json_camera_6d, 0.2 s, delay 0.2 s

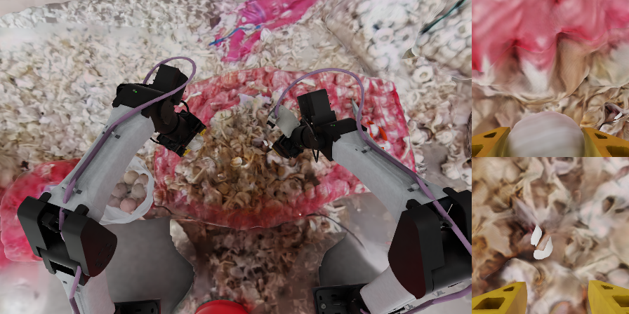R 135 -51 734, -33 -2 94, 65 -73 21, 41. L -115 -45 685, 26 23 94, 63 -77 1, 44. Camera 789, 0 -34 -94
{"right": {"position": [0.135, -0.051, 0.734], "rotation": [-0.688, -0.680, -0.254, 0.647, -0.733, 0.210], "gripper": 0.041}, "left": {"position": [-0.115, -0.045, 0.685], "rotation": [-0.730, -0.590, 0.344, 0.633, -0.774, 0.014], "gripper": 0.044}}

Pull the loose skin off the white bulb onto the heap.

{"right": {"position": [0.199, -0.037, 0.715], "rotation": [-0.917, -0.380, -0.117, 0.365, -0.921, 0.135], "gripper": 0.055}, "left": {"position": [-0.151, -0.029, 0.654], "rotation": [-0.406, -0.838, 0.366, 0.886, -0.458, -0.065], "gripper": 0.000}}
